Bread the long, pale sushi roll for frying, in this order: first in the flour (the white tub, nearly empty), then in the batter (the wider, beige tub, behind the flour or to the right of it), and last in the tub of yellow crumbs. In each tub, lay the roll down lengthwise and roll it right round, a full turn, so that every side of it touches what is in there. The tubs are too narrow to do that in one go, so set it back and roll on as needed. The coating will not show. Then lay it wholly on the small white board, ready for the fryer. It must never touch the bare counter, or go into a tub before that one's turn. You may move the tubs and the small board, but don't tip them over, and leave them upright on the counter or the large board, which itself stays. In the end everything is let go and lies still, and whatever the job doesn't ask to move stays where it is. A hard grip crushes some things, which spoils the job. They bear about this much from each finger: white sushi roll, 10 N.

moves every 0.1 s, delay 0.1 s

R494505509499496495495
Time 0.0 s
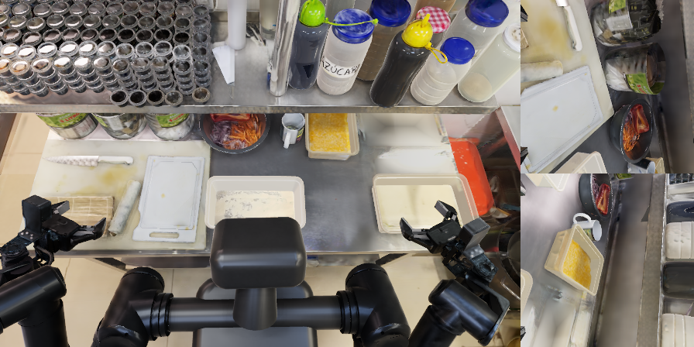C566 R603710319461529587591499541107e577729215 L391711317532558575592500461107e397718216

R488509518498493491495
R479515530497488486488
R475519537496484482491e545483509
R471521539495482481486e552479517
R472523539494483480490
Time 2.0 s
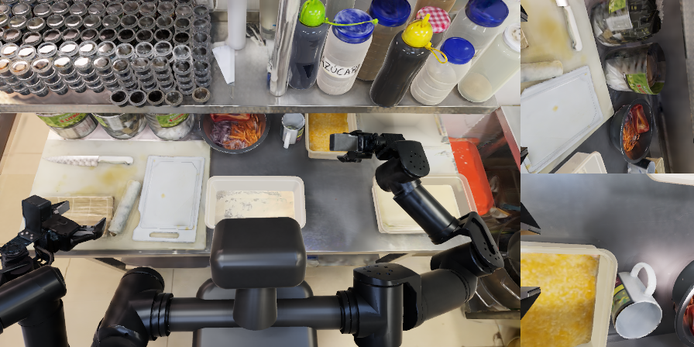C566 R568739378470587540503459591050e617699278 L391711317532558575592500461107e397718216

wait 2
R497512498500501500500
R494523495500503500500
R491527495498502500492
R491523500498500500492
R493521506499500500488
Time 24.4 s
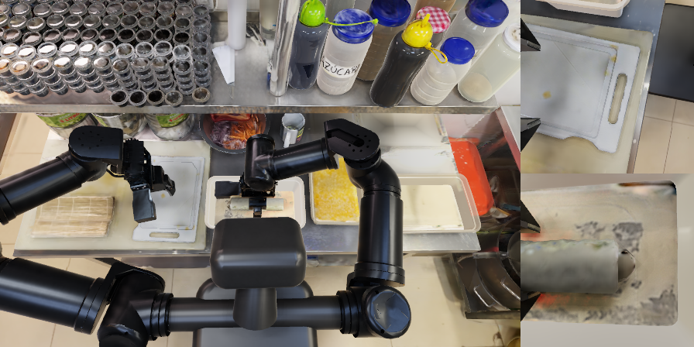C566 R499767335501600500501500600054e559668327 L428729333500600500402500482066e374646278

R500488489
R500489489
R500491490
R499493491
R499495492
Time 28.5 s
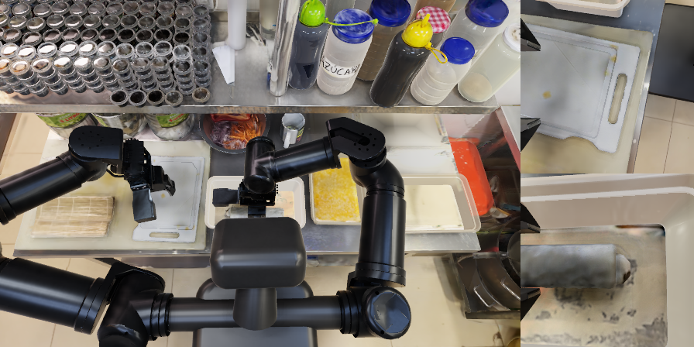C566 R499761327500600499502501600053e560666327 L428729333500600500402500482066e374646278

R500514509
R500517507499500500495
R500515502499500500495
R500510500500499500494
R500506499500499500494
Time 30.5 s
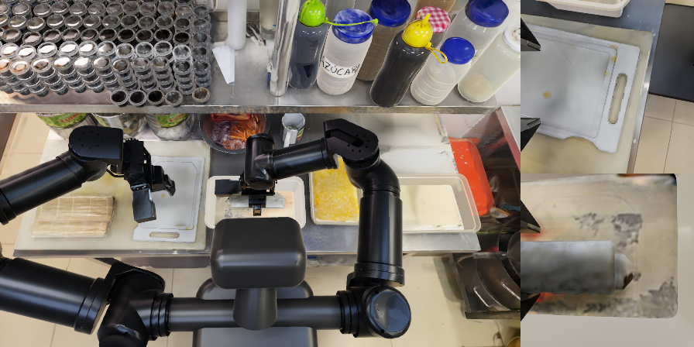C566 R499767337500600501501499600054e558668327 L428729333500600500402500482066e374646278

R499489486
R500489487
R500489489
R500492489
R500493490
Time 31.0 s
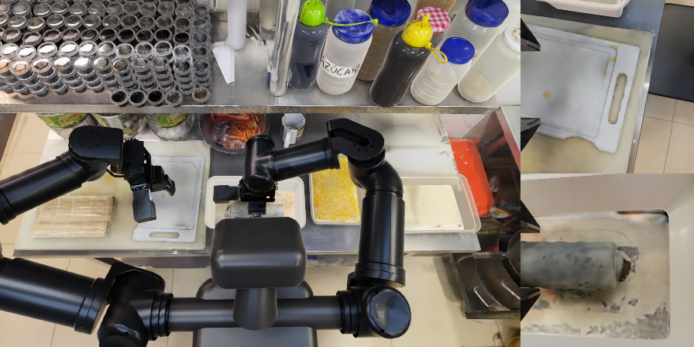C566 R499763330500600500501500600054e560667327 L428729333500600500402500482066e374646278

R500494491e499489500
R500495493e498489500
R501505503
R500514509
R500517506500500500495
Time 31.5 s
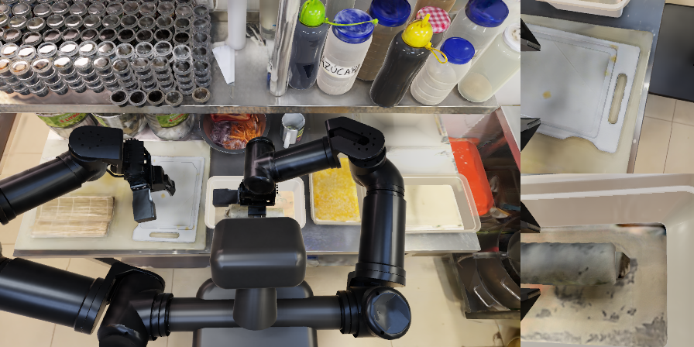C566 R499762329500600500501500600054e559665327 L428729333500600500402500482066e374646278

R500515502499500500495
R500510500499499500494
R500505499500500500494
R500501499500500500494
R500499500500500500494
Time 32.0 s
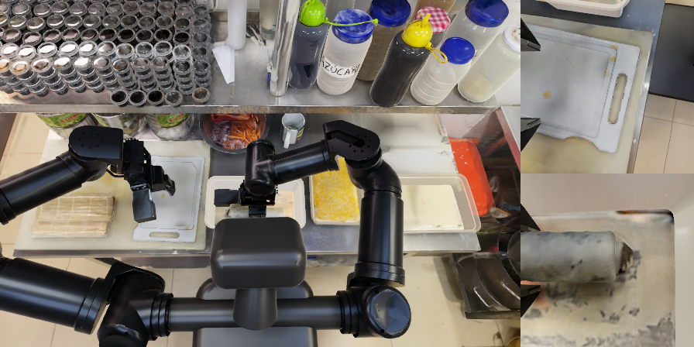C566 R499767330500600499501501600046e559668327 L428729333500600500402500482066e374646278

R500492504501500500494
R500485507501499500494
R499487521
R499492534
R499502528
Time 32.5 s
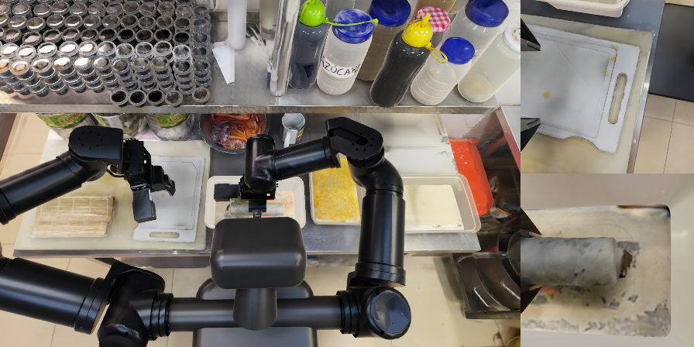C566 R499764335500600499500501600040e559666327 L428729333500600500402500482066e374646278

R499509516
R500512504500500499514
R500512500500500499514
R499508499500500500510
R500503499e501506500
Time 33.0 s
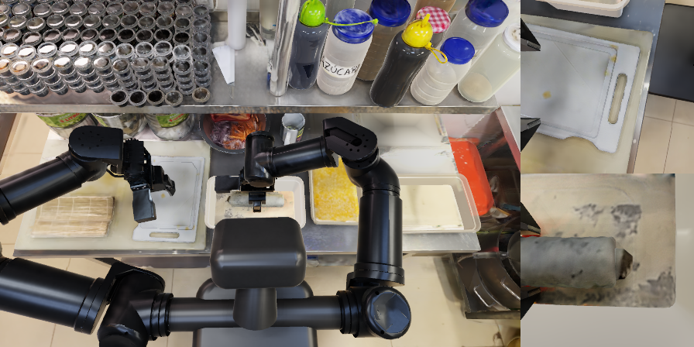C566 R499768340500600500501500600052e557666328 L428729333500600500402500482066e374646278

hold
hold
hold
hold
R500501495
R500501490
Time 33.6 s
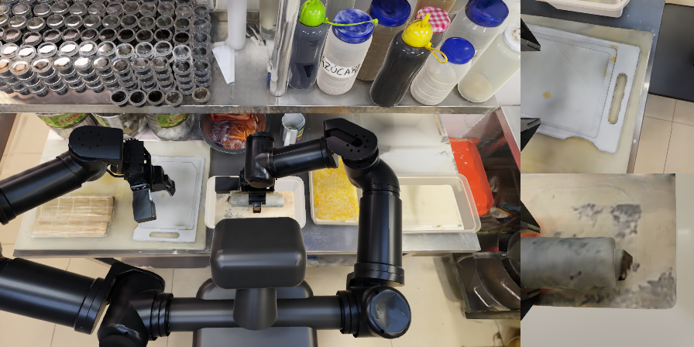C566 R499768340500600500501500600053e558668327 L428729333500600500402500482066e374646278

R500497487
R500493487
R500491487
R500489488
R500489488
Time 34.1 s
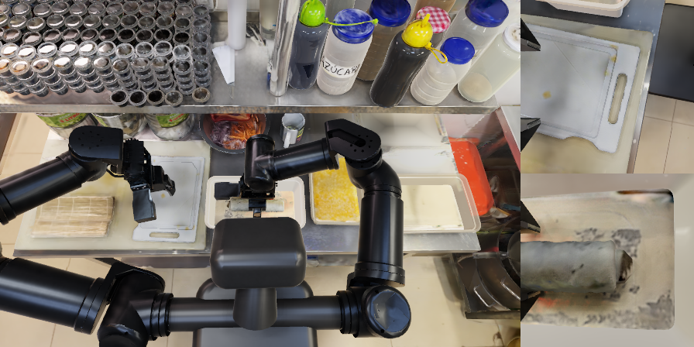C566 R499766334500600500501500600053e559668327 L428729333500600500402500482066e374646278

R499489489
R499491489
R500492490
R500494491e499490500
R500496493e498490500
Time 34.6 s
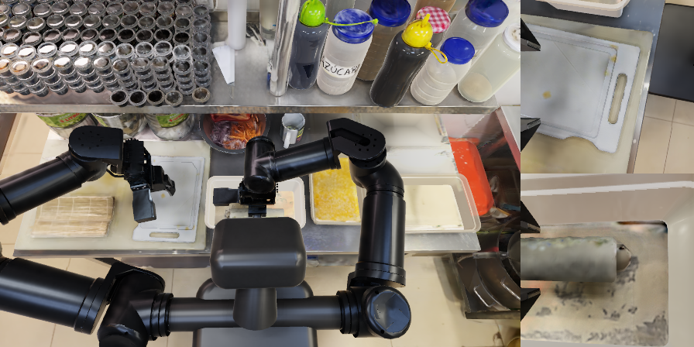C566 R499761328500600499501501600053e560667327 L428729333500600500402500482066e374646278

R501504503
R500511509
R499516507
R499517502
R500510499499500500495
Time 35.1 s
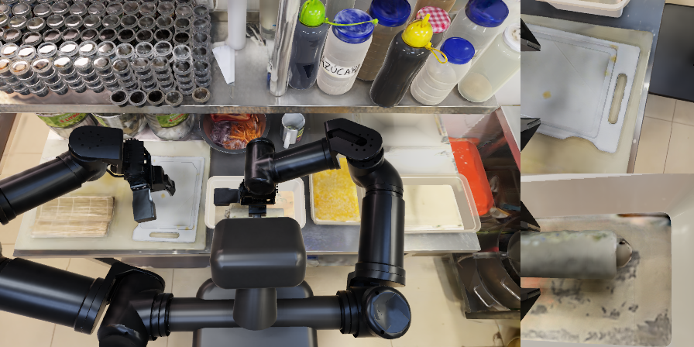C566 R499765330500600501501499600053e559666327 L428729333500600500402500482066e374646278

R500504499499500500495
R499501501500500500494
R499500501500500500494
R499500501500500500494
R499500501501500500494
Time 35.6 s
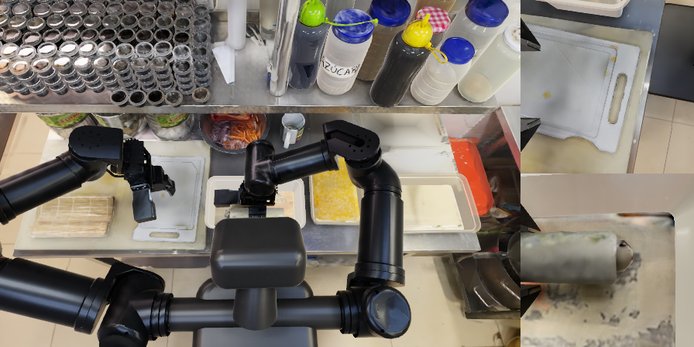C566 R499767329500600499500501600046e559668327 L428729333500600500402500482066e374646278

R500500501501500500494
hold
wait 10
R500499500
R500489500500500500495
R500478500500500500495
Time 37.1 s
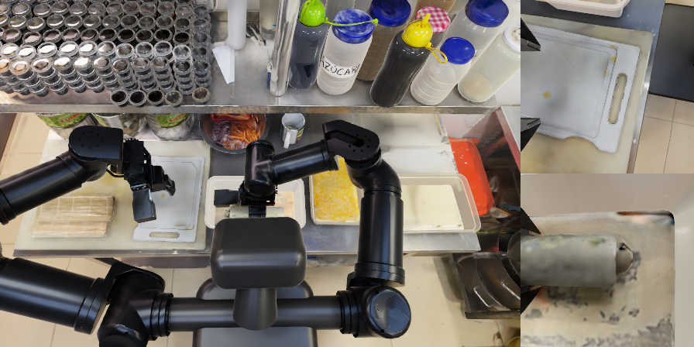C566 R499766329500600500500500600041e559667327 L428729333500600500402500482066e374646278

R498463504501500500495
R498453505501500501507
R498449507
R499449506
R507455506e508457491
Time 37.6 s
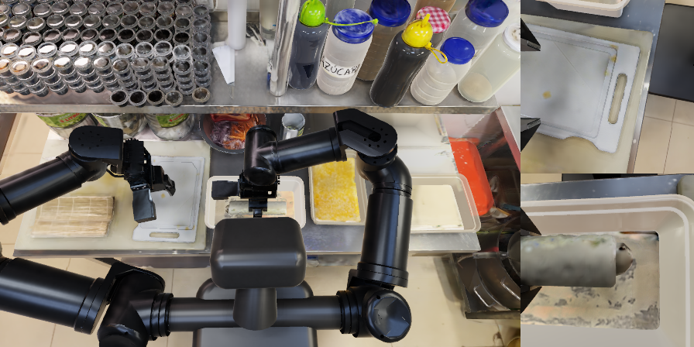C566 R499747328500600498501502600040e562656326 L428729333500600500402500482066e374646278

R517462507e516459488
R542477511503500499500
R558490511
R567497507
R568499506e563491470
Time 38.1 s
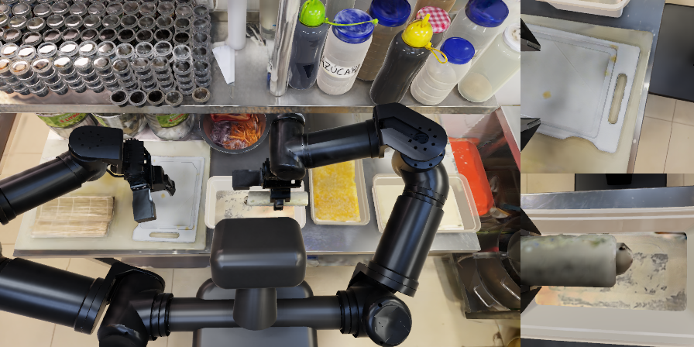C566 R517735331500600500499500600040e579644319 L428729333500600500402500482066e374646278

R568499506e560488462
R569497507
R568497507
R567498505
R567498505501501500500
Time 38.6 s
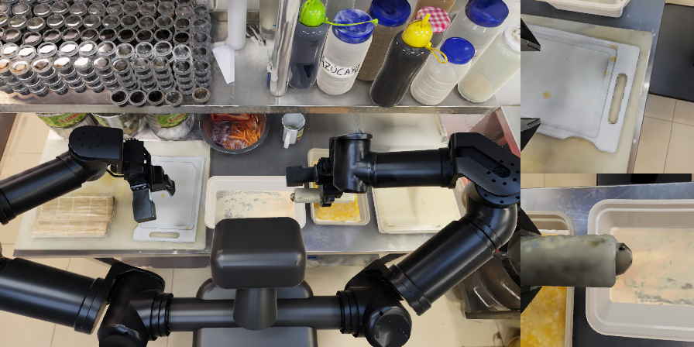C566 R552735334500600499499501600040e608644299 L428729333500600500402500482066e374646278

R567498506
R567498506
R567498507
R564497508501502502500
R538497507502502502500e513564461
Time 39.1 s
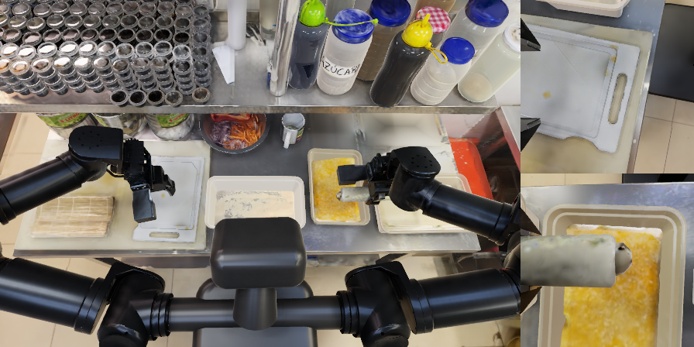C566 R587736335502600498497502600040e626656270 L428729333500600500402500482066e374646278

R535498510503502503500e500581467
R557499508
R564505507500503504500
R569499507501503501500
R571500506e503490494
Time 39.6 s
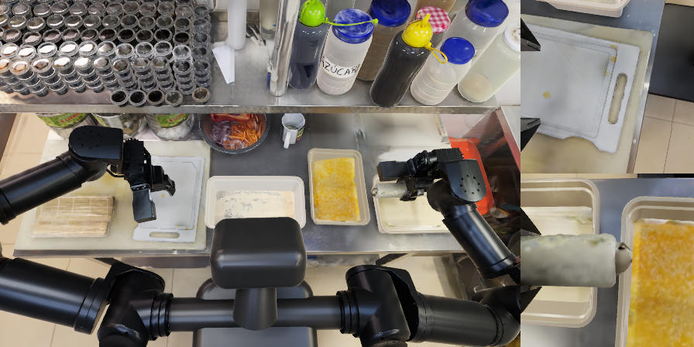C566 R613735338500600499496501600040e628684254 L428729333500600500402500482066e374646278

R555500505e504482499
R542499502
R521499500
R508498501
R502498501
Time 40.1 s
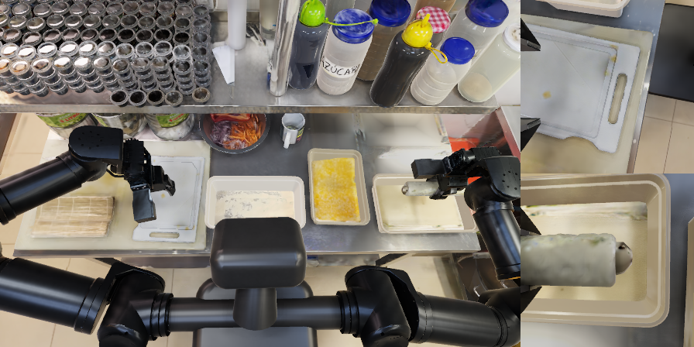C566 R633735339500600500499500600040e629681253 L428729333500600500402500482066e374646278

R502498501
R502499501
R502499501
R501499501
R501499500
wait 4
R502508501
R505516502
R506526501
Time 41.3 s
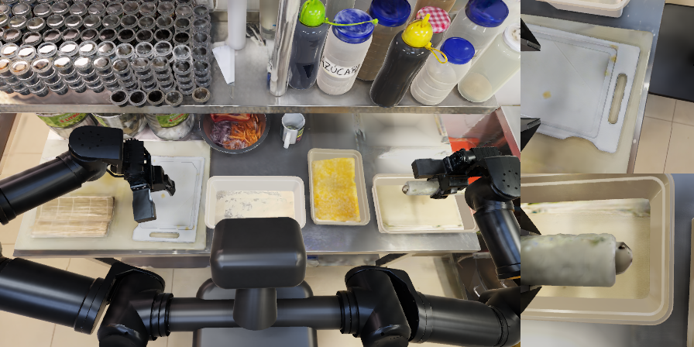C566 R635737340500600500499500600040e629680254 L428729333500600500402500482066e374646278

R506532501
R504534499
R502533498
R501530498
R501526498e501477516
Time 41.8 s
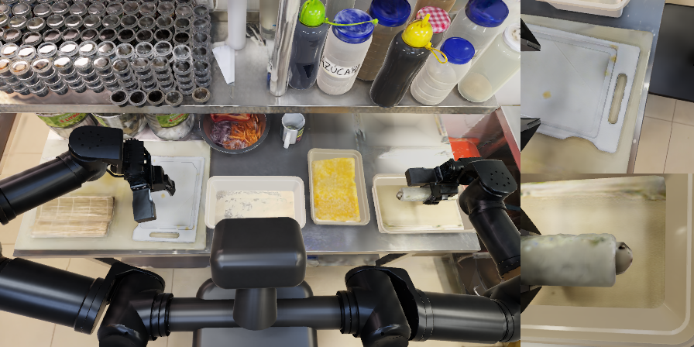C566 R636753341500600501499499600040e629676258 L428729333500600500402500482066e374646278

R502520499
R503519496
R502515496
R502509497
R501505498499500500516
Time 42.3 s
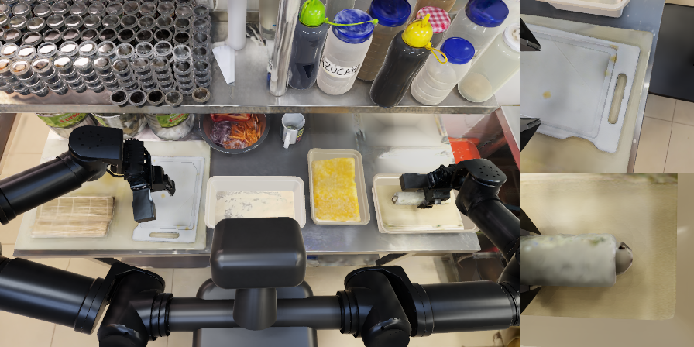C566 R636762341500600501499499600040e629667265 L428729333500600500402500482066e374646278

R501502498499501500516
R500500499500500500511
hold
hold
hold
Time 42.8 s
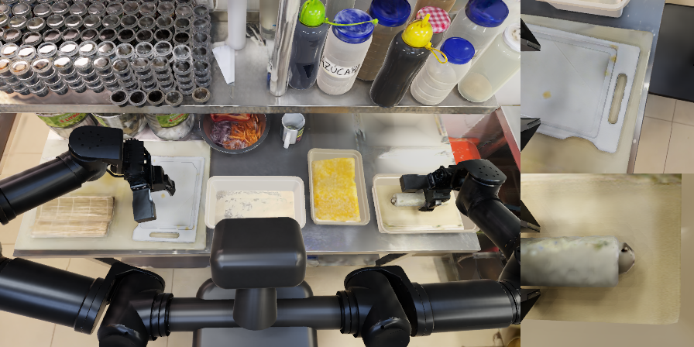C566 R637763340500600500499500600055e629667265 L428729333500600500402500482066e374646278

hold
R500504500
R501507500
R503506492
R502504486
R499498488
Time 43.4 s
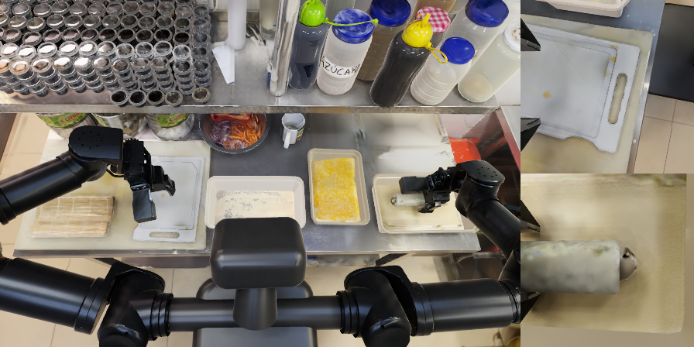C566 R637764338501600499498501600055e629668264 L428729333500600500402500482066e374646278

R497493492
R496490494502502502500
R498489491
R500491487
R500492487
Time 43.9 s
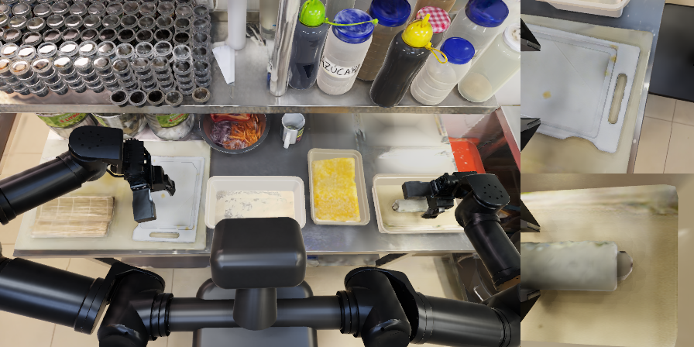C566 R637760333500600499499501600055e628682251 L428729333500600500402500482066e374646278

R500495487
R500496487
R500497489
R500498490
R500507498
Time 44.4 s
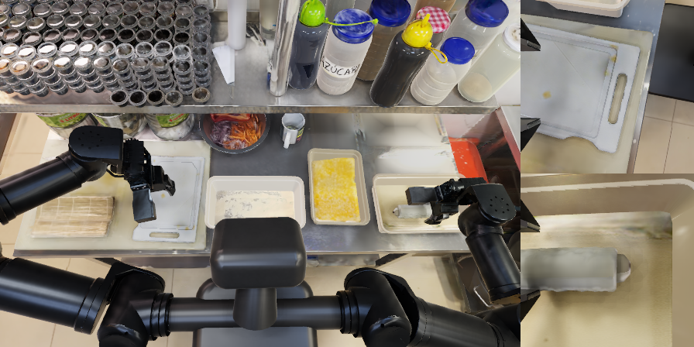C566 R637757328500600500499500600055e627687245 L428729333500600500402500482066e374646278

R500516507
R501518505499500500495
R502516500498500499495
R502509500500500500494
R501504500500500500494
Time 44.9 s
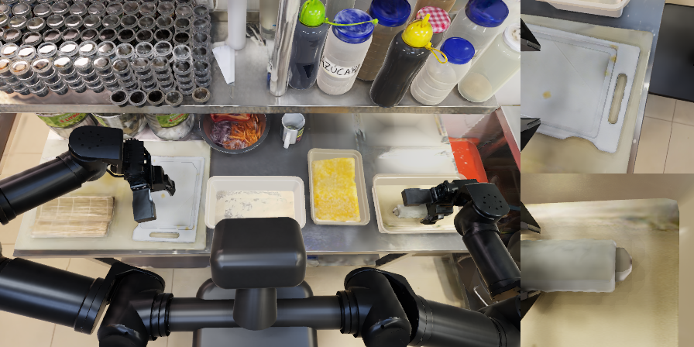C566 R637763329500600500499500600051e627686247 L428729333500600500402500482066e374646278

R501501499500501500494
R501499499499501500494
R501492502500501500494
R501486506500500500494
R500488521500500500494
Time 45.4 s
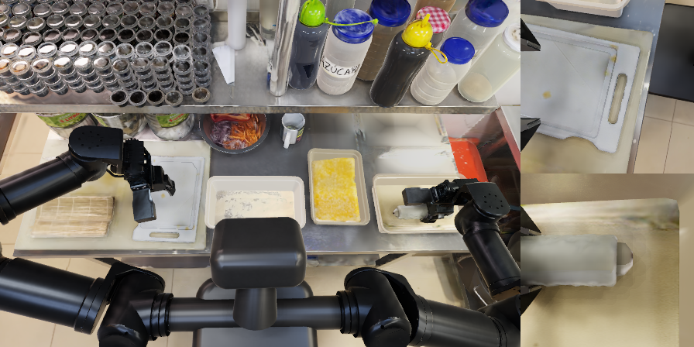C566 R637762330499600499499501600043e628684249 L428729333500600500402500482066e374646278

R501492535501500499495
R505499528
R507506514499500497500
R506511503498500497515
R508511496497498496515
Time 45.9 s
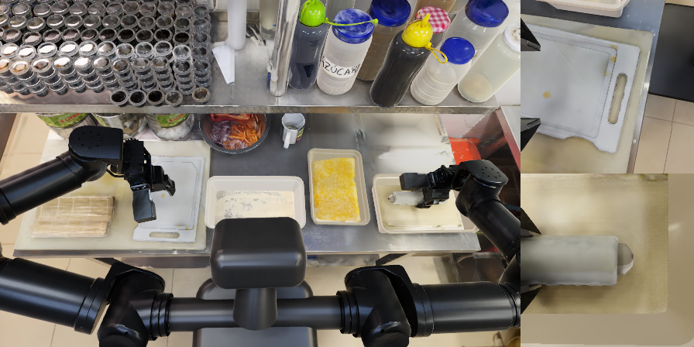C566 R635762342498600502500498600043e629667265 L428729333500600500402500482066e374646278

R503509494498500499511
R503504497
R502501499
hold
hold
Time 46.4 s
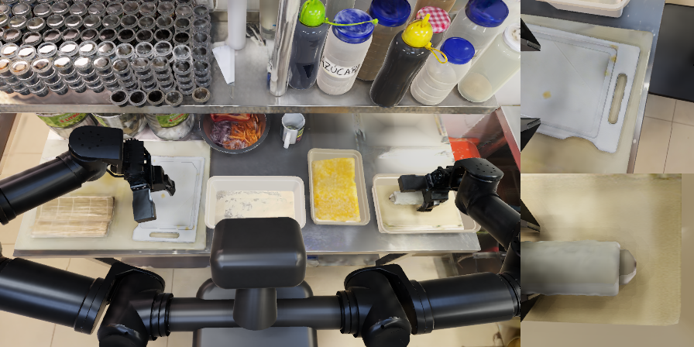C566 R636765341500600500500500600055e628663269 L428729333500600500402500482066e374646278

hold
R499501496
R496501494
R494498491
R496493491
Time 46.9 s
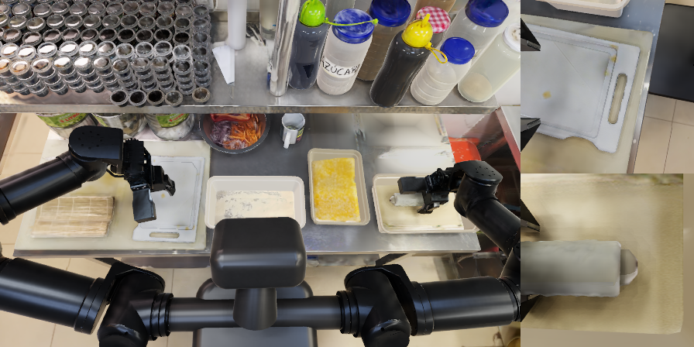C566 R637765338502600498499502600056e628667265 L428729333500600500402500482066e374646278

R491490496504501504500
R495487494503501503500
R498491488
R498492488
R498494488
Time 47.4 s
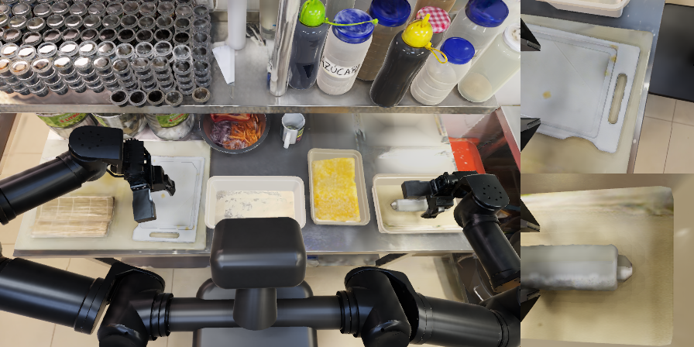C566 R636759333501600499500501600056e628684250 L428729333500600500402500482066e374646278

R499495488
R499497489
R499499490
R498507499
R498516507
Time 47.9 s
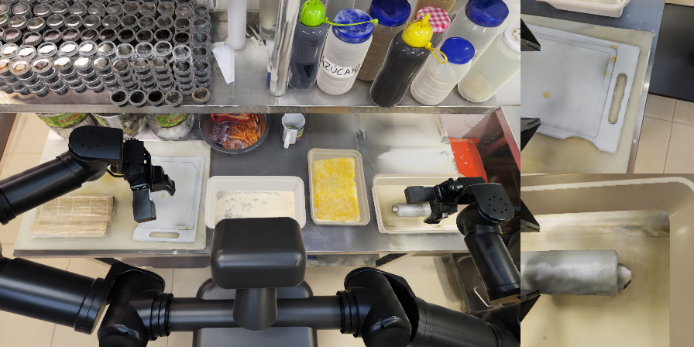C566 R636757329500600500500500600056e627687245 L428729333500600500402500482066e374646278

R499518505499500500495
R500517500499500500495
R500509501499500500494
R500504500499500500494
R500500501500500500494
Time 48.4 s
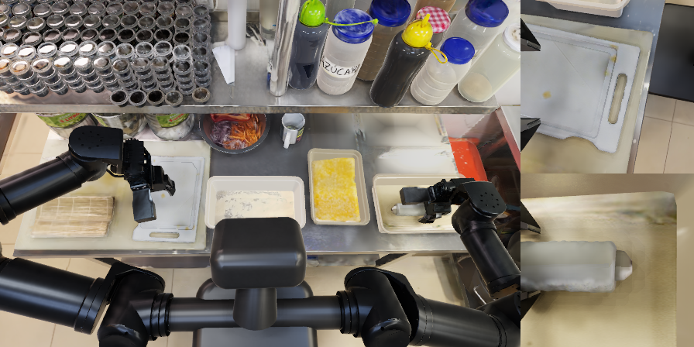C566 R636764331500600500500500600051e627686248 L428729333500600500402500482066e374646278

R500498500500500500494
R500491503500500500494
R499486506500500500494
R499488519501500500494
R499492531501499500495
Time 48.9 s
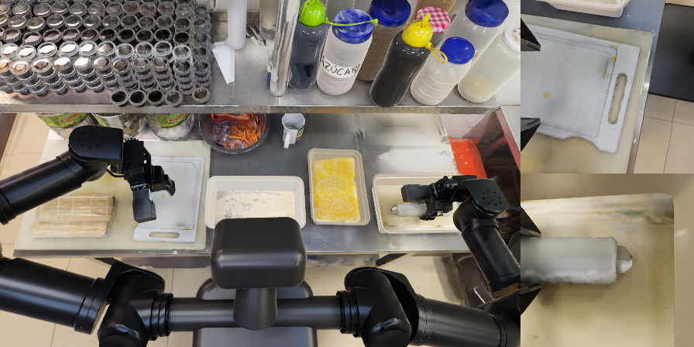C566 R635761332499600499500501600042e628683251 L428729333500600500402500482066e374646278

R502500524
R506506513500499497500
R505510504499500498516
R506514493496499496516
R502512487498500499511
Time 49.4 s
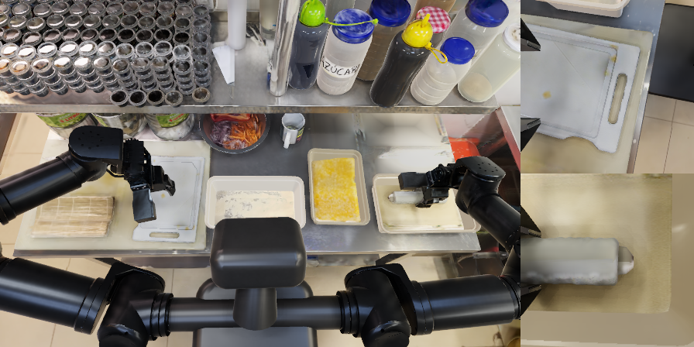C566 R635763342499600501500499600048e628663267 L428729333500600500402500482066e374646278

R500504486
R497498488
R497489495
R501486491e497470503
R501486489
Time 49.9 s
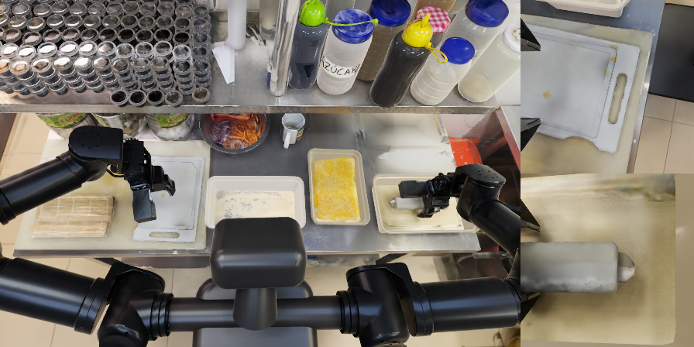C566 R636764335499600500500500600055e628659265 L428729333500600500402500482066e374646278

R500487488
R501488488
R501491489
R500493490
R499494490
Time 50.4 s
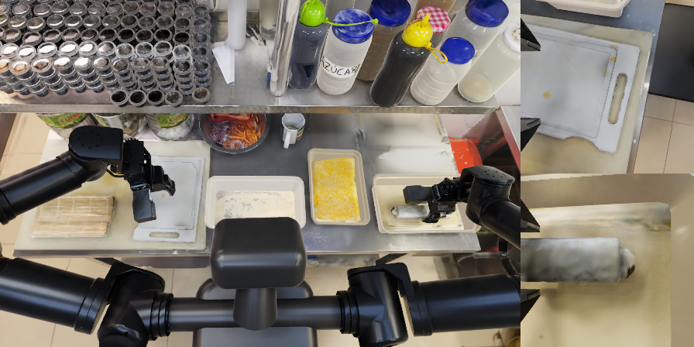C566 R636759329500600500500500600055e626648265 L428729333500600500402500482066e374646278

R500495491
R500504500
R499514509
R498518508500500500495
R498516503500500501495
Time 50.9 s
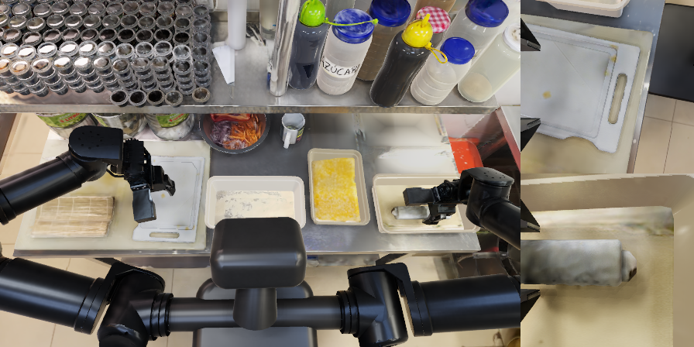C566 R636760329501600500499500600055e627648265 L428729333500600500402500482066e374646278

R499510501499500501494
R499506500499500500494
R499501500500500500494
R499499500500500500494
R498492503500500500494
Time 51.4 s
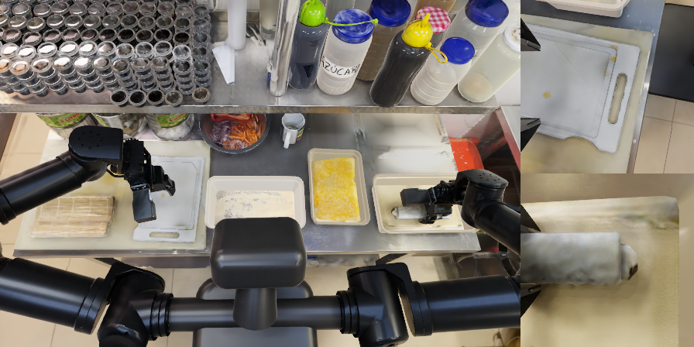C566 R636764329500600499500501600046e628653265 L428729333500600500402500482066e374646278

R498485507501500500494
R499486522501500500494
R499492534
R498504529
R497514515502501502500
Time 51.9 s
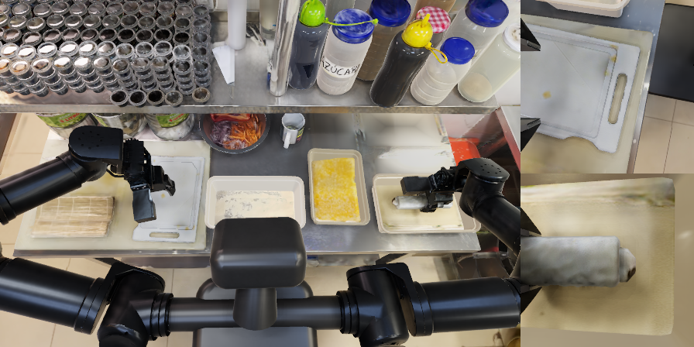C566 R636759338502600499498501600040e628658266 L428729333500600500402500482066e374646278

R497517504500501502516
R499516496498500500516
R501510494498499499511
R501504497
hold
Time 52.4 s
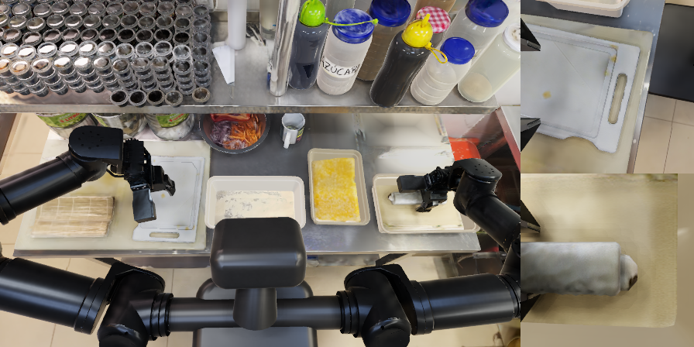C566 R636765340500600500499500600055e628663268 L428729333500600500402500482066e374646278

hold
hold
hold
R497500498
R494501494
R494498491
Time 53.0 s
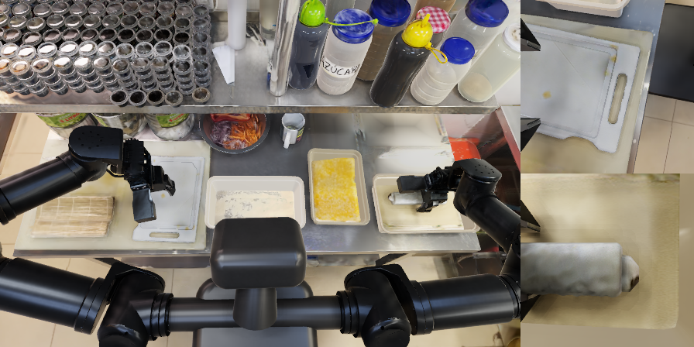C566 R636765340501600499499501600055e628665266 L428729333500600500402500482066e374646278

R496493490
R494489495504501503500e498550462
R495489492503502503500
R498492487
R498493487
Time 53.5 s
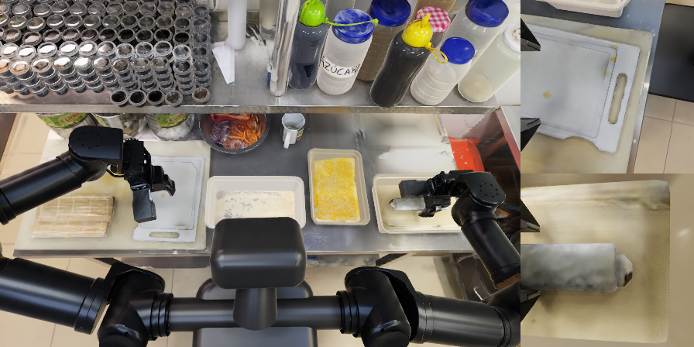C566 R635760334501600499499501600055e628682252 L428729333500600500402500482066e374646278

R499494487
R499496488
R499497489
R498498489
R498507498
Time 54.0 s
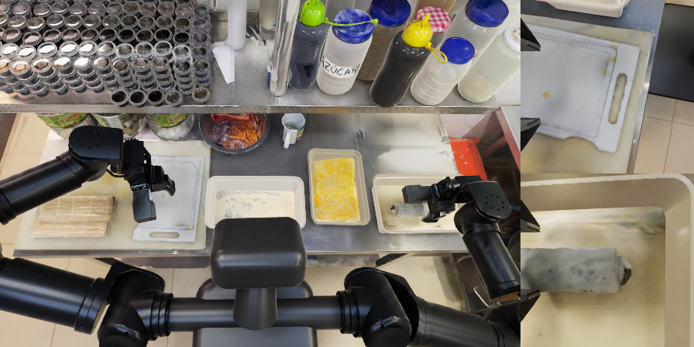C566 R635757329501600500499500600055e627687246 L428729333500600500402500482066e374646278

R498516507
R499519505499500500495
R500517500499501500495
R500509500499501500494
R501504500499500500494
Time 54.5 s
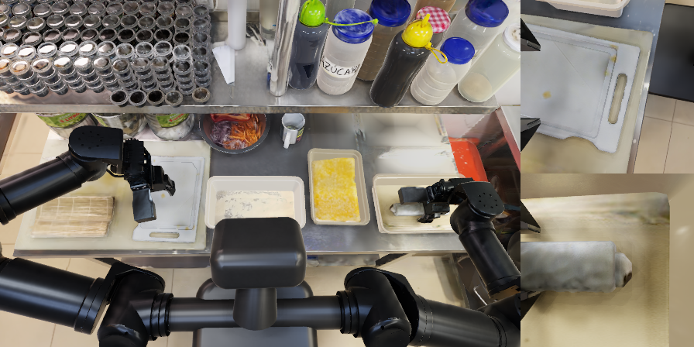C566 R634763331500600500499500600052e627686248 L428729333500600500402500482066e374646278

R501500500500500500494
R500499500500500500494
R499492502500500500494
R499486504500500500494
R499488516501500500494
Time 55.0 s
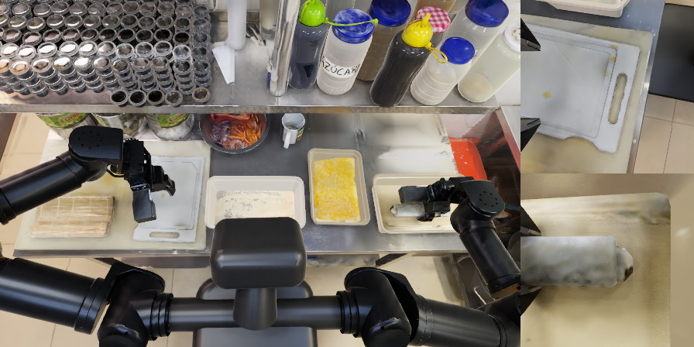C566 R635762331500600499500501600043e628684250 L428729333500600500402500482066e374646278

R499493525500500500495
R502500521
R504507513
R503511504500500499516
R504511498499499498516e499475518
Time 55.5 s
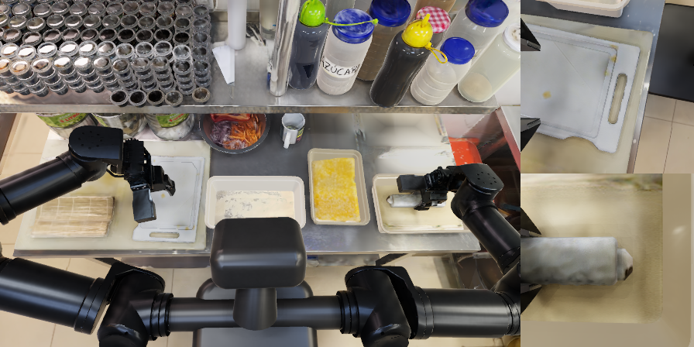C566 R634762340499600501500499600043e629674260 L428729333500600500402500482066e374646278

R502509489498500499510
R503504485
R493500490502502503500
R496492491
R497492488
